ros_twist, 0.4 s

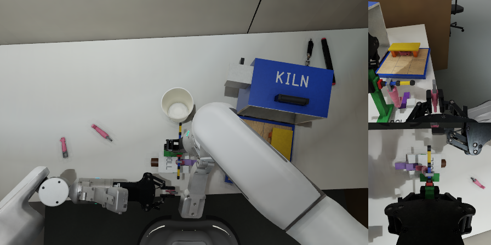R 517 29 165, 0 27 -96, 1 96 27, 14. L 414 54 136, -1 -95 -30, -100 2 -3, 11. Camera 444 10 866, 19 1 -98, 1 -100 -1

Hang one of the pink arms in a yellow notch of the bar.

right_twist: {linear: {x: 0.000, y: 0.000, z: 0.000}, angular: {x: 0.00, y: 0.00, z: 0.00}}
right_gripper: {position: 0.000}
left_twist: {linear: {x: 0.040, y: -0.015, z: 0.002}, angular: {x: -0.03, y: 0.01, z: 0.03}}
left_gripper: {position: 0.000}
